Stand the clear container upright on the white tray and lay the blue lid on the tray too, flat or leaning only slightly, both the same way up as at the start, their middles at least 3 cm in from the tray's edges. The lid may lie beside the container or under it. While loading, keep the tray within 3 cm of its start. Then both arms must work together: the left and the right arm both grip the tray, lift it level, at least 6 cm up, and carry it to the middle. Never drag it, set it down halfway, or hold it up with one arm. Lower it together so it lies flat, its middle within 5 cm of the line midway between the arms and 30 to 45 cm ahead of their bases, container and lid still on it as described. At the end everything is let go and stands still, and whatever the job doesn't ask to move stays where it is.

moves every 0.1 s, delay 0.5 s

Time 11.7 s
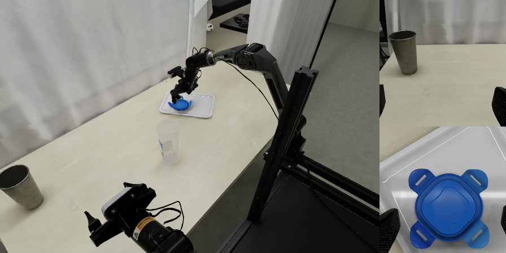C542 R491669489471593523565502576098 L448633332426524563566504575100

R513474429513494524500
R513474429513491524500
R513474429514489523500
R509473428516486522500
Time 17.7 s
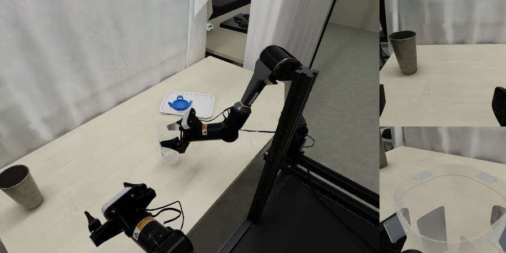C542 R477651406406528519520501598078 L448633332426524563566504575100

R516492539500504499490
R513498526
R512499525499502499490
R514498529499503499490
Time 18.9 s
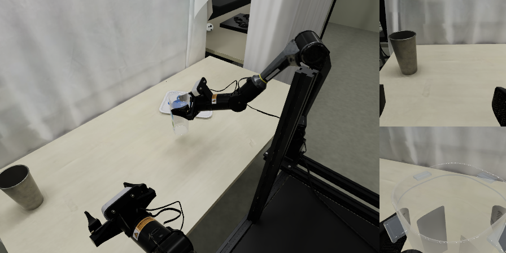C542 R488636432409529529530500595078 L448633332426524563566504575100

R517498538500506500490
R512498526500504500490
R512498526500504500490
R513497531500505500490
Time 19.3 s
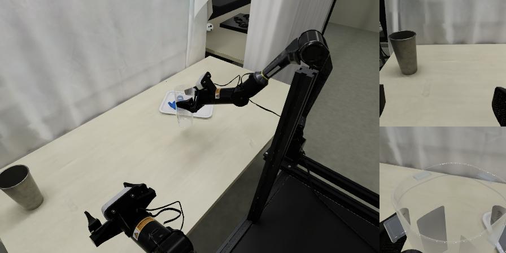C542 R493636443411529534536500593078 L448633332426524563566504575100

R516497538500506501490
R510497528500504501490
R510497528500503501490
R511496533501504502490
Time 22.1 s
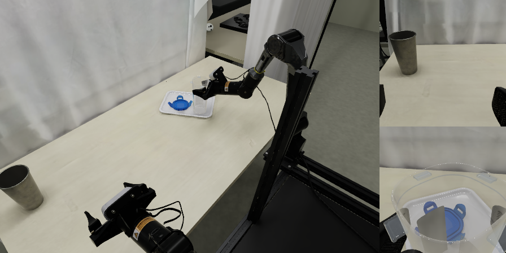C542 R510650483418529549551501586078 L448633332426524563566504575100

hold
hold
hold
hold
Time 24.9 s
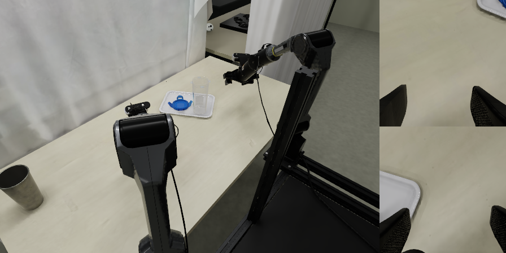C542 R552654498479581554598516514073 L459654416483572567596498527056

R479511497481503503494 L510510575517501500491
R491506495490502501500 L510509572517501501494
R498503495495501500500 L508506557515501500495
R499502497497501499500 L507503544513501500500
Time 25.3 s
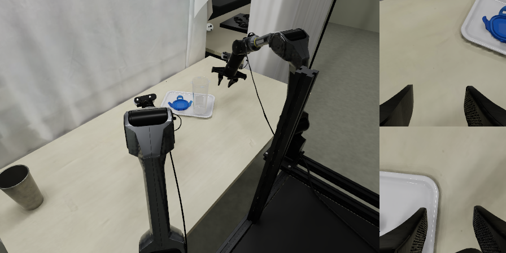C542 R538660504478596519596524489037 L462660445486563577597494522042

R499502498 L504499525509500499500
R500502498 L503496513506500500500
R501503498 L503494506503500500500
R501502498 L503493504
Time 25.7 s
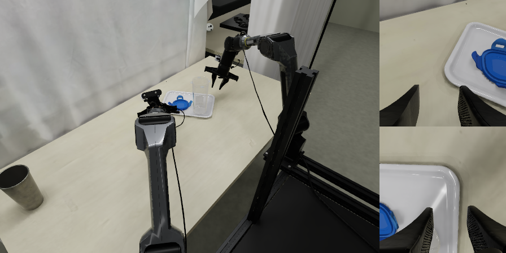C542 R533663504476597506595525483032 L464666469487549586598491520033

L504494504
L504496503
L503497502
L502499501
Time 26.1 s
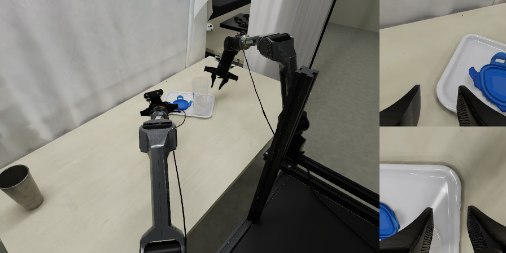C542 R532663503476597505595525482032 L465668474487544589598489519032

hold
hold
hold
R499509501 L499508506
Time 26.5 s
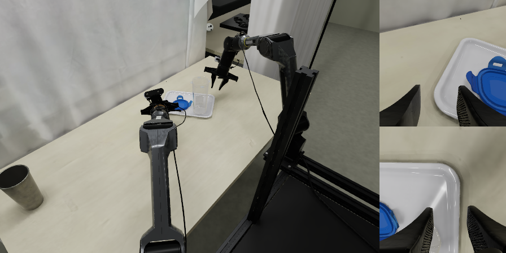C542 R532663503476597505595524481032 L465667475488543589598489519032

R498518501 L498516512
R498528500 L497526516
R497534501 L497533518
R497534501 L498532515497502499500
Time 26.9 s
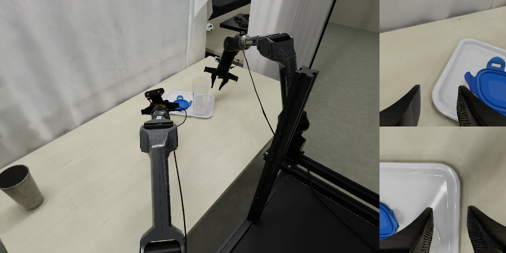C542 R532663503476597505595524481032 L466666475488543589598489519032

R496531501501501501500 L498528513497502499500
R496520501 L499518507497502499500
R497515502 L499512505
R497513502 L497511506498500500500
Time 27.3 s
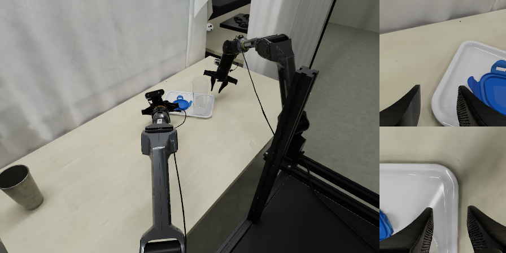C542 R532670503477597503595523481032 L465672481487540591598489519032

R497514501 L497510503
R497514501 L496510499497498500500
R498510500 L496509497497499500500
R498506500501499501490 L497509497497499500489
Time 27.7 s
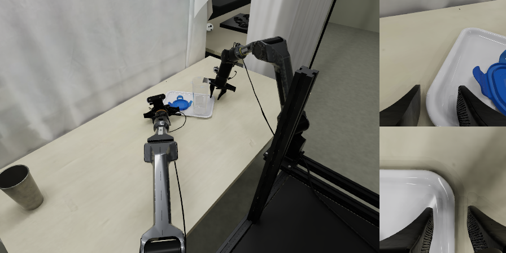C542 R532678503478597504595523480032 L466679485490541591598488516032

R499505500501499501490 L497509497497500500489
R499505499501500501495 L497509497497499500495
R499504499 L498509497497500501500
R499504499 L499509497497500500500
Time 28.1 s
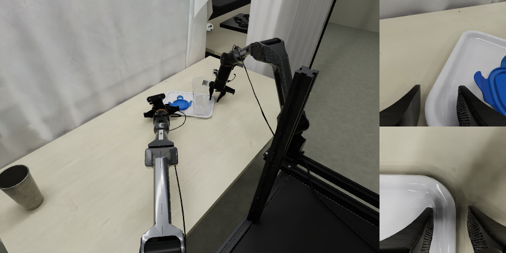C542 R531681503477597504595523480032 L465679486490540591598488517032

R500504499 L499508498497500500500
R500504498500499500488 L500508498497500500490
R501504498499500500488 L500508498497500500490
R501503498499500500494 L500507498498500500494
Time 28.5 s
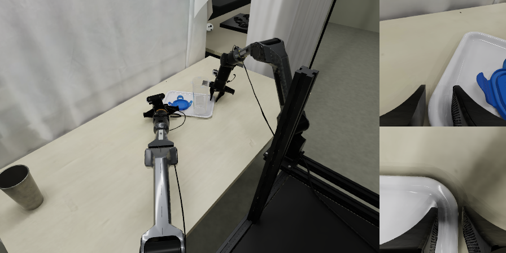C542 R531682504477597505595524480023 L465679486489540591598488517022

R500503498 L501508498
R500503499 L502508498
R500502499 L502507498
R500502498499500500487 L501507498499500500487
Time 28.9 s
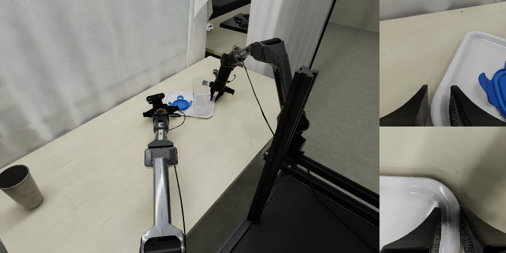C542 R531682504476597505595525481014 L464678486489540591598488517013

R500502499 L501506499499500500487
R499502499 L505507499
R500502498 L507507499
R500502499 L506507499
R500502499 L506506499
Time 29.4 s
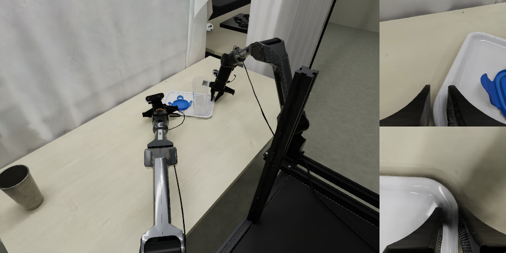C542 R531682504476597505595525481014 L463678486488540591598488518003

R500497499 L506498499
R499491499 L505491499
R500492498 L505491500
R499493499 L505491501
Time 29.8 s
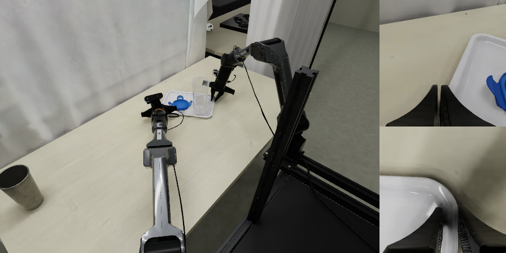C542 R531682504476597505595525481014 L462678486488540591598489518000

R499493500 L504491501
R499493500 L504491501
R499493500 L504491501
R499493499 L504491502
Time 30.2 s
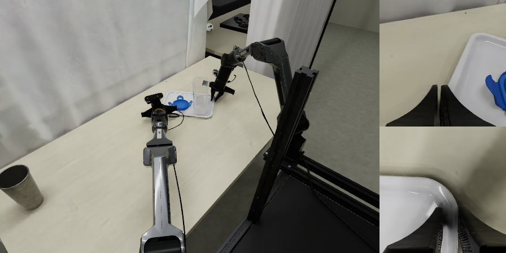C542 R531682504476597505595525482014 L463678485488541591598489518000

R499493499 L504492502
R499494500 L504492502
R499495500 L503492502
R499495500 L503493502
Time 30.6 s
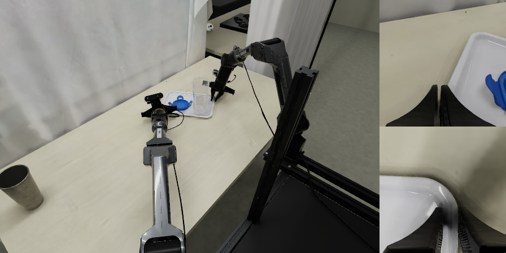C542 R531682504476597505595525482014 L463678485488541590598489518000

R499496500 L503494502
R499497500 L502494502
R499498501 L502494502
R499498501 L502495502
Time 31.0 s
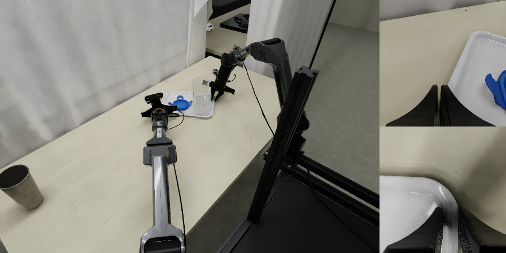C542 R531681504476597505595524482014 L463678485488543590598489518000

R499498501 L502495502
R499499501 L502495502
L501495502
L501496502
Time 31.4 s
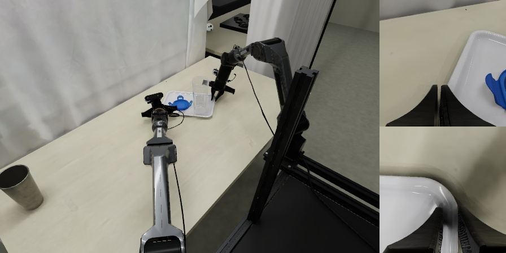C542 R531681503476597504595524481014 L463678485488543590598489518000

L501496502
L492498500
R502501502 L480498498501497500500
R502501501 L476498498501496500500
R503501501 L479498498501497500500
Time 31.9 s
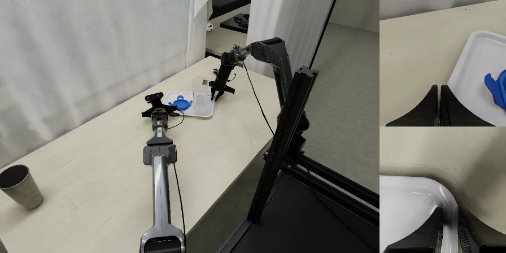C542 R531680503476597504595524481014 L466678485489543590598489517000

R503501501 L485499499
R502501501 L494499500
R502501501 L501498500
L504498501
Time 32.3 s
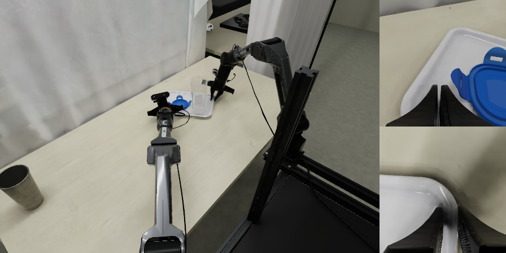C542 R530680503476597504595524480013 L469678486491542590598489515000

L504498501
L504499501
L503498500500500500514
L501496500500500499512
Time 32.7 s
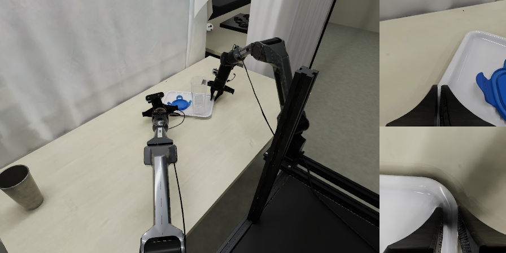C542 R530680503476597504595524480013 L464678485489542590598489518000

L501492500500500499519
L501487500500500500512
L501481500500500500513
L501474501500500501508
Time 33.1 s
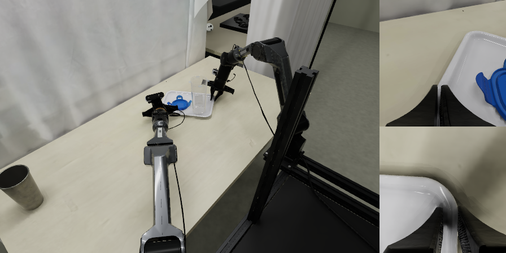C542 R530680503476597504595525480013 L464678485489542590598489517004

L501475502
L500480502
L501486502
L501488502
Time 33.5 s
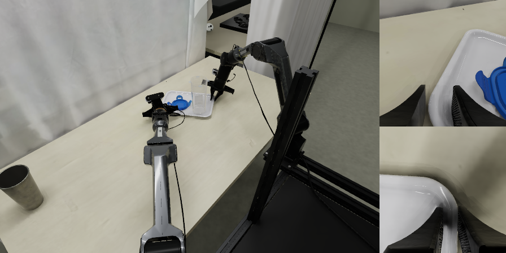C542 R530680503476597504595525481013 L464678485489544589598488518026

L501488502
L501488502
L501488502
L501490502
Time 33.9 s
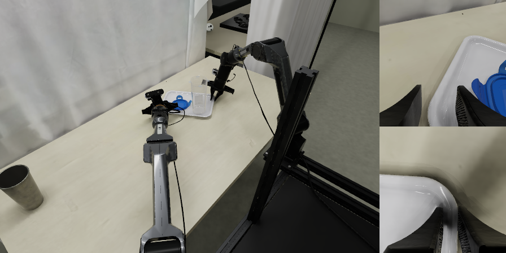C542 R530680503476597504595525481013 L464674485489544589598488518029

L501494502
L501498501
hold
L500504499
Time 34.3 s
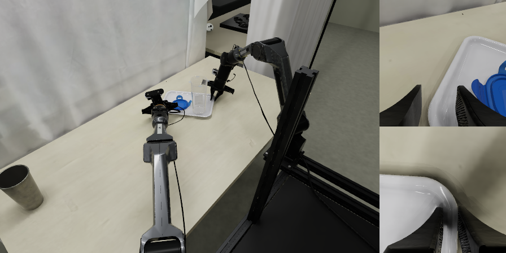C542 R530680503476597504595525481013 L464673485489544589598489518029

L500504499
L500504499
L500503500
hold
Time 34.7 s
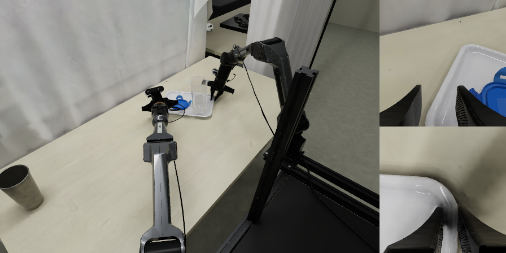C542 R530680503476597504595525481013 L464670486489542590598489518029

hold
hold
L500511496
L500522492
L500526494
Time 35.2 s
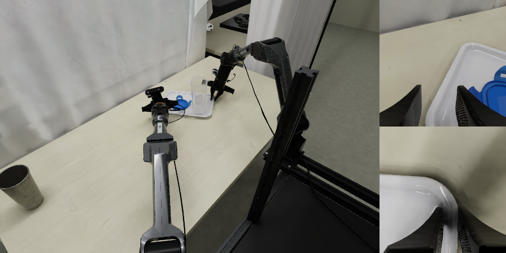C542 R530680503476597504595525481013 L464671486489543590598489518029

L500521499
L499509502
L499509505
L499512506
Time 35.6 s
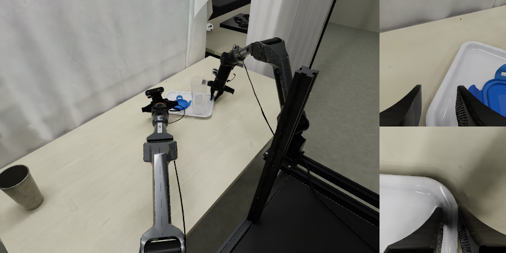C542 R530680503476597504595525481013 L464675484489544589598489518029

L499513504
L500512500498500500491
L501512498498500499491
L500512497497500499495
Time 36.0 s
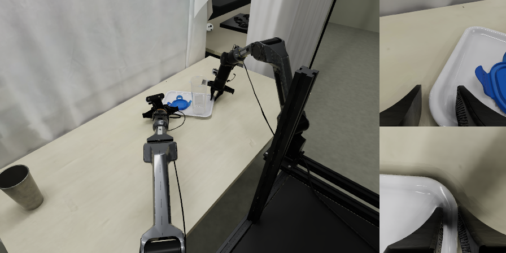C542 R530680503476597504595525481013 L464679484489542590598489518029

L500512497
L501512497
L501512498
L500511498498500500490
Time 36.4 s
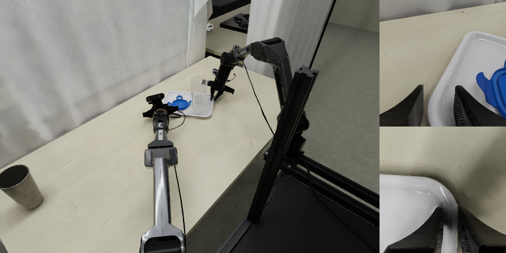C542 R530680503476597504595525481013 L464679486488540591598489517022

L500511498498500500490
L502510498498500500495
L504511498
L504510498
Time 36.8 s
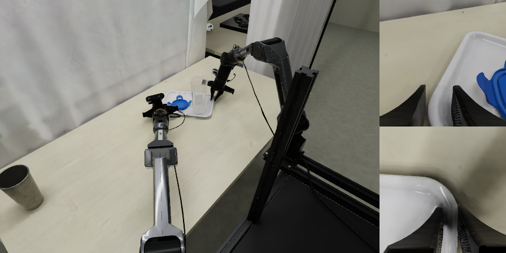C542 R530680503476597504595525481013 L464679486489540591598488517021

L504510498
L504509498498500500487
L504509498498500500487
L506510498
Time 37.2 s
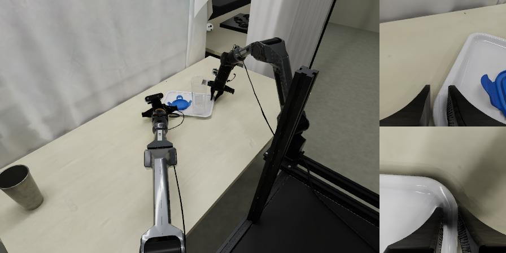C542 R530680503476597504595525481013 L463678486488540591598488518013

L507509498
L507508498
L506508499
L506499498
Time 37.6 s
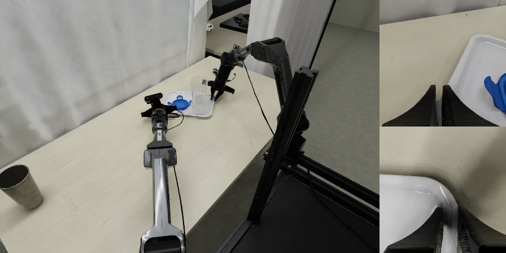C542 R531680503476597504595525481013 L462678486487539591598489519000

L506489498
L506490499
L505491501
L504491501
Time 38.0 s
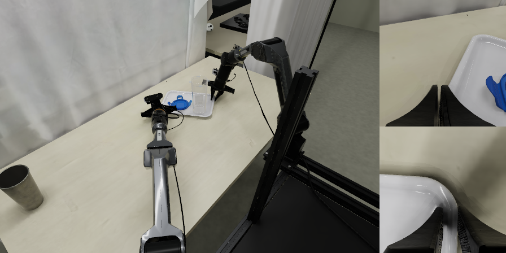C542 R531680503476597504595525481013 L462678486487539591598489519000

L504491501
L504491502
L504491502
L504491502
